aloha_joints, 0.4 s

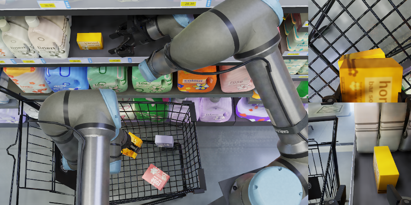R joints -73 -146 -99 16 135 -37, 672 -49 -176, 26 82 -51, 95 -32 -3, 61. L joints -106 -181 -98 13 78 -144, 403 1 -638, -1 -18 -98, 79 60 -12, 65. Camera 0 -11 920, 34 -10 -93, -31 -95 -2
[-1.849, -3.165, -1.712, 0.219, 1.367, -2.514, 0.74, -1.277, -2.546, -1.730, 0.279, 2.358, -0.646, 0.70]

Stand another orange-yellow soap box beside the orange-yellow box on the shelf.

[-1.833, -3.039, -1.867, 0.298, 1.353, -2.429, 0.29, -1.299, -2.459, -1.981, 0.362, 2.427, -0.518, 0.70]
